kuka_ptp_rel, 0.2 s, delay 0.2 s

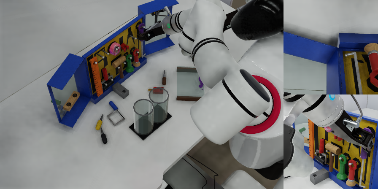R joints 2 80 -114 -72 -40 -48 74, 373 -202 178, 53 73 -42, 81 -59 0, 23. L joints -106 -129 159 26 -50 -58 -278, 509 -66 172, 72 7 -69, -9 100 0, 23. Camera -146 582 1050, 43 -42 -80, -70 -72 0

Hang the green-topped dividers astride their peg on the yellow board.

R: PTP_REL {A1 0.27, A2 -3.88, A3 -3.26, A4 -8.25, A5 -7.39, A6 9.64, A7 -0.26}
R: GRIP(22.8)
L: PTP_REL {A1 1.01, A2 4.21, A3 0.88, A4 10.32, A5 1.19, A6 -2.77, A7 -2.40}
L: GRIP(22.6)
